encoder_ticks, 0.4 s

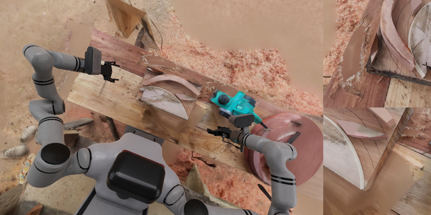R joints 35 44 -132 -86 -65 -77 162, 245 -320 164, -14 26 -95, 47 -83 -30, 62. L joints -20 -92 64 90 112 112 -116, 315 265 164, 15 -47 -87, -95 -30 0, 64. Camera 313 14 908, -9 -4 -99, 39 -92 0
2449,2550,541,1070,1312,1177,3887,62,1821,1004,2775,3070,3318,3318,729,64

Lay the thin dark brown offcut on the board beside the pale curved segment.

done
